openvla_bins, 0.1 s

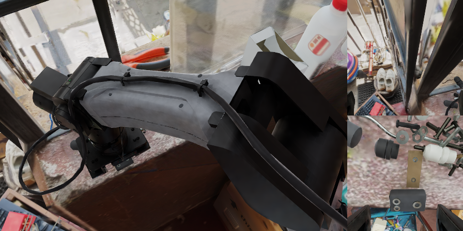R -104 82 611, 0 46 89, 86 -45 23, 63. L -321 -9 355, -21 -47 86, 97 -23 11, 98. Camera 616, 0 -45 -89

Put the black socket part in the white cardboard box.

128 129 130 128 128 128 165 128 128 128 128 128 128 255
